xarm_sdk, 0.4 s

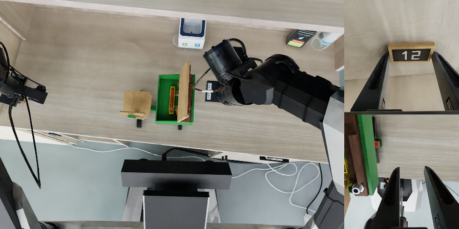R 355 -128 226, 28 3 -96, -4 -100 -4, 27. L 408 539 14, 7 25 -96, -97 25 0, 47. Camera 152 -2 830, 23 0 -97, 2 -100 0
right.set_servo_cartesian([354.9, -127.6, 225.6, -177.6, -16.1, -2.8])
right.set_gripper_position(217)
left.set_servo_cartesian([407.5, 539.0, 13.5, -179.7, 15.3, -104.2])
left.set_gripper_position(374)

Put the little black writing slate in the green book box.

right.set_servo_cartesian([355.0, -127.4, 225.7, -177.6, -16.1, -2.8])
right.set_gripper_position(219)
left.set_servo_cartesian([407.7, 528.9, 35.4, -179.7, 15.3, -104.2])
left.set_gripper_position(8)
